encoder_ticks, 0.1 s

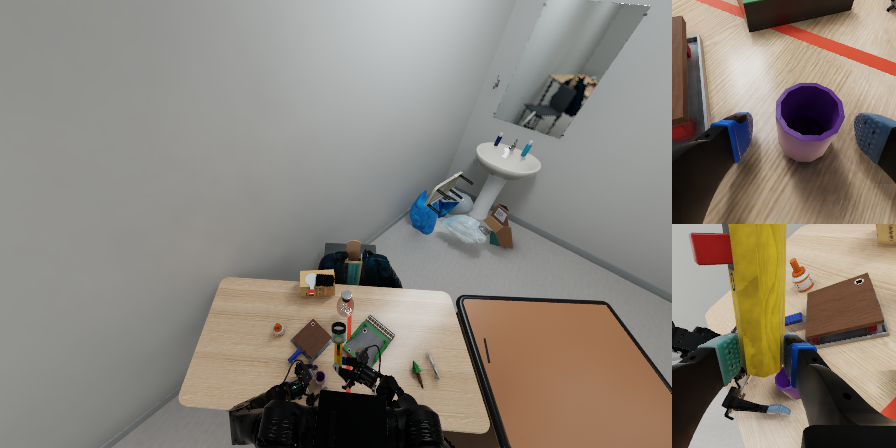R joints -4 29 -36 102 43 22 -3, 219 27 173, 41 87 -29, 72 -50 -48, 30. L joints -10 -43 64 57 -20 -15 -40, 206 97 19, 44 -75 -49, -86 -50 0, 77. Camera -75 47 1195, 70 1 -72, 4 -100 2
2008,2382,1636,3212,2537,2294,2010,30,1936,1562,2773,2700,1820,1873,1590,77

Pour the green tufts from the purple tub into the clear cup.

2008,2382,1636,3212,2537,2294,2010,0,1936,1562,2773,2700,1820,1873,1590,84
